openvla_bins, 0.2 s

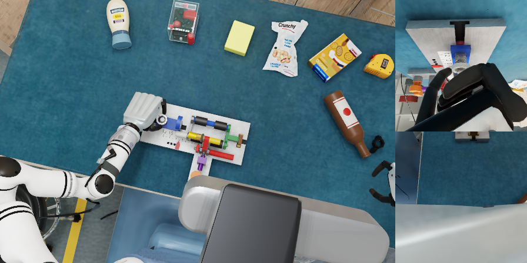R 442 129 926, -55 1 83, 26 -95 18, 29, tips -31 79 135, -35 123 134, -30 80 72, -46 83 67, -64 89 60. L -105 -36 1092, 63 28 73, 24 -96 16, 30, tips 34 77 134, 39 123 133, 32 81 71, 49 85 65, 65 90 57. Camera 1125, 0 -19 -98

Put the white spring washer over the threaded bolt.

128 128 128 128 128 128 80 128 128 128 128 128 128 128 128 128 128 128 128 128 128 128 129 128 130 128 128 128 0 128 128 128 128 128 128 128 128 128 128 128 128 128 128 128
